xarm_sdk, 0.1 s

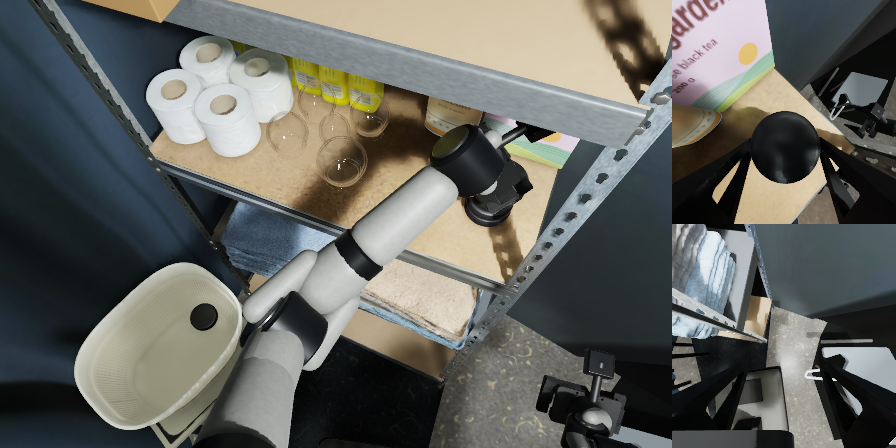R 359 -287 -219, 56 -7 -83, -13 -99 0, 89. L 602 -89 100, 27 -48 -83, -87 -50 1, 78. Base. Camera 169 67 743, 45 13 -88, 14 -99 -7
right.set_servo_cartesian([358.8, -286.8, -218.8, -179.9, -34.2, -7.7])
right.set_gripper_position(843)
left.set_servo_cartesian([602.2, -88.8, 100.3, 179.4, -33.5, -59.6])
left.set_gripper_position(739)
base.move(0.0, 0.0, 0.0)

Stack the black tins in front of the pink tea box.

right.set_servo_cartesian([358.9, -286.8, -219.0, -180.0, -34.2, -7.7])
right.set_gripper_position(842)
left.set_servo_cartesian([603.3, -88.0, 100.2, 179.6, -33.5, -59.8])
left.set_gripper_position(710)
